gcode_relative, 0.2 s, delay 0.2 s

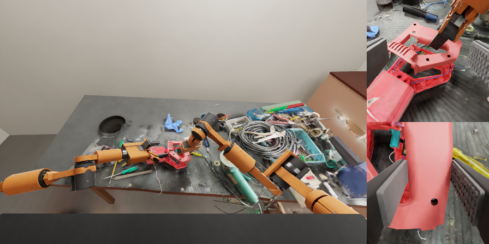R 503 -16 88, 36 11 -93, 26 -96 -2, 41. L 455 96 189, 48 -67 -56, -81 -58 0, 71. Base. Camera 56 -2 800, 69 0 -73, 0 -100 0

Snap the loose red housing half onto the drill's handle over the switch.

T1 G91 G1 X-0.3 Y2.1 Z-2.5 A0.0 B0.1 C0.2 S21.8
T2 G91 G1 X0.0 Y0.0 Z0.0 A0.0 B0.0 C0.0 S72.6
